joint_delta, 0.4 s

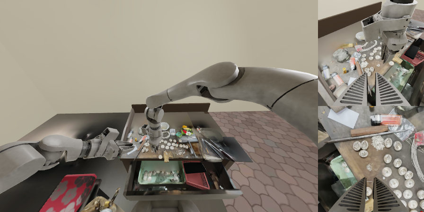R joints 49 4 -126 -73 131 -57 -16, 427 61 38, 0 0 -100, 85 -53 0, 18. L joints 99 57 -39 -144 -46 51 -28, 383 203 154, 49 -51 -71, -73 -69 0, 19. Base. Camera 50 31 662, 84 0 -55, -1 -100 -2

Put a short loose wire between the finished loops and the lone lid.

R496502500505492500505498 L500500500500500500500501
